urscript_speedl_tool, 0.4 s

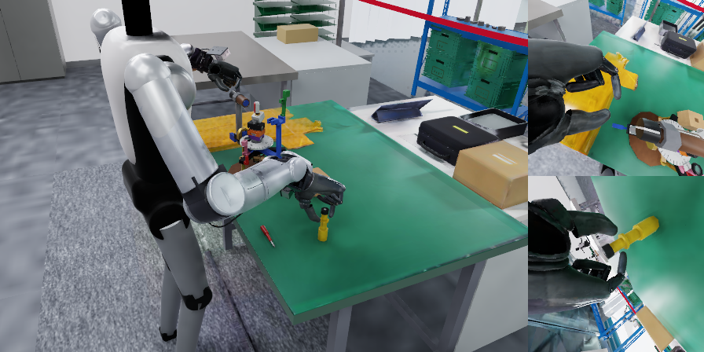R 171 695 957, 26 86 -43, 85 0 52, 31, tips 71 132 66, 40 135 144, 26 99 68, 2 107 72, -20 113 68. L -117 520 1523, 31 70 -65, -95 18 -26, 22, tips 49 -126 86, 7 -127 145, -8 -97 68, -29 -99 69, -49 -97 67. Camera 768, 0 51 86, 100 0 0

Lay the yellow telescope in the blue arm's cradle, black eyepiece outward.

speedl(in_tool([-0.002, -0.001, -0.001, -0.01, -0.01, 0.01]), a=5) # right
rq_move(255) # right
set_thumb([-0.021, 0.007, -0.020]) # right
set_index([-0.002, -0.017, -0.009]) # right
set_middle([0.000, 0.000, 0.000]) # right
set_ring([0.000, 0.000, 0.000]) # right
set_little([0.000, 0.000, 0.000]) # right
speedl(in_tool([0.000, 0.000, 0.000, 0.00, 0.00, 0.00]), a=5) # left
rq_move(189) # left
set_thumb([0.000, 0.000, 0.000]) # left
set_index([0.000, 0.000, 0.000]) # left
set_middle([0.000, 0.000, 0.000]) # left
set_ring([0.000, 0.000, 0.000]) # left
set_little([0.000, 0.000, 0.000]) # left
